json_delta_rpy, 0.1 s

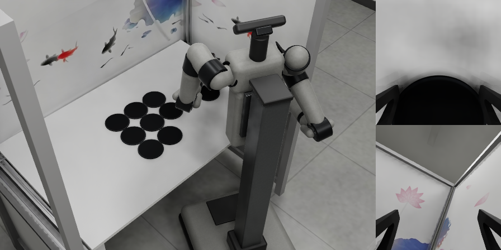R 253 -161 362, 35 35 87, 8 -94 34, 90. L 478 -6 16, 27 -20 -94, -60 -80 0, 90. Base. Camera -1164 638 1573, 66 -21 -72, -31 -95 0

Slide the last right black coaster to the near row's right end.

{"right": {"grip": 0.99}, "left": {"position": {"x": -5.8, "y": 4.7, "z": 0.1}, "rotation": {"roll": -0.5, "pitch": -0.5, "yaw": 0.2}, "grip": 0.99}}
